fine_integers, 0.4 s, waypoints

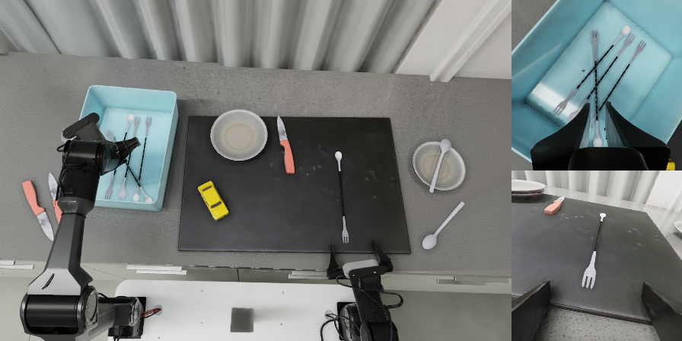R 165 -273 23, 93 9 -37, 14 -98 11, 100. L 336 319 134, 37 13 -92, 56 -83 10, 14. Camera 0 -1 921, 38 -2 -93, 3 -100 3
16496,-27336,2256,25710,2872,17573,9960,33621,31922,13400,-29188,-9230,-6247,1443

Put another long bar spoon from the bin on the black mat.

16497,-27337,2250,25712,2872,17569,9960,33645,31674,12346,-29349,-9311,-5588,1488
